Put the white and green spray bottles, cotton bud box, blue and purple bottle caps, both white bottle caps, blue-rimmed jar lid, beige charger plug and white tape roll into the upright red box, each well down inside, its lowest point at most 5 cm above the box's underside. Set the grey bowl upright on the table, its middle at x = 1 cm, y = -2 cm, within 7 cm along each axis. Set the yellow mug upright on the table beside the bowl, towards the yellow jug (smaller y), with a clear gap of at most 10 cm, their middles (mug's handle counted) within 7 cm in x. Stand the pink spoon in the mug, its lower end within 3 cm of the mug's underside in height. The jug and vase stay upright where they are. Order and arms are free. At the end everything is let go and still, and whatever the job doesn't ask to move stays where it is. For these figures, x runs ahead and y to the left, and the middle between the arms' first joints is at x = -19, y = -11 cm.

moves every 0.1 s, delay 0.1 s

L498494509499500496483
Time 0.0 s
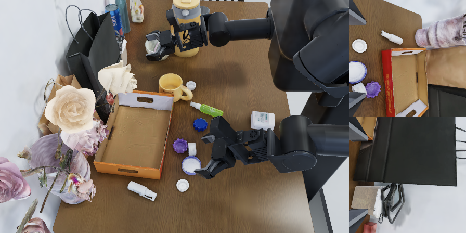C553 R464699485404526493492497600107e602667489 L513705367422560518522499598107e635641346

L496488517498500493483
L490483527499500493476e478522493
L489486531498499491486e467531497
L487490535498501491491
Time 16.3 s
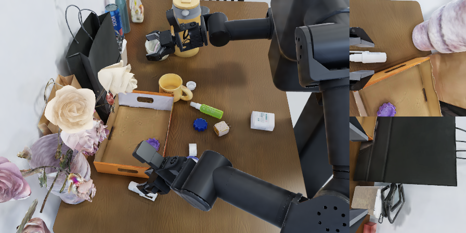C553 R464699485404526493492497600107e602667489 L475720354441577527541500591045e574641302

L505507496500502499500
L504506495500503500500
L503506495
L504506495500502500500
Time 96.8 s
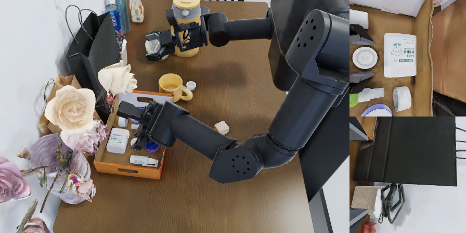C553 R464699485404526493492497600107e603666490 L462737401451587506512500599051e548662343

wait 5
R510500498501498496493 L502485498501502501500
R520501496502496492493 L503471497501504502500
R521499497503496493494e516489526 L501470495500504502500
R526500496503495491491e517486532 L508475490501505502512
R533502492505493488493 L514476484501506503512
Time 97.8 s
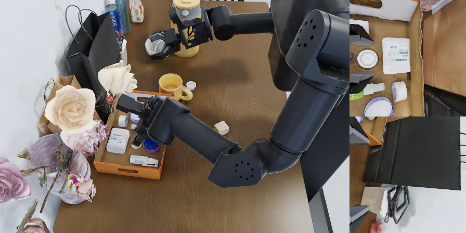C553 R472699484408537489486495599099e608663496 L463725400449585511519498598055e550660337

R536500492505493487487 L519482477501506503520
R536500493504493486491 L523487476501507502514
R536500494504493487487 L525493473500507502521
R536500493504493487491 L525495472500506502514
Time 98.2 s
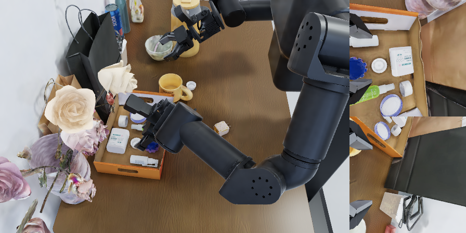C553 R487700481419556483475492596084e614657505 L471719391447583517528498596078e556656324

R536505493505492486488 L525496471500506502518
R534507494505492485492 L524496471500506502511
R532513494505492485491 L523497470500506502513e524478468
R530515494505492485494 L523497470501506502507e524475470
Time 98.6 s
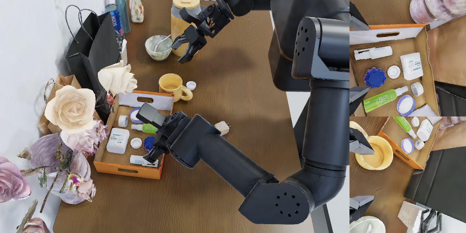C553 R499703479433571480464492593073e615654511 L479717382446581522535498594096e563649312

R527521494505491485494 L523497470501505501508
R522522494504491486500 L524497469500505501505
R519527496504492486500 L522496469500506502500
R516530497505493487500 L523497469500506502500
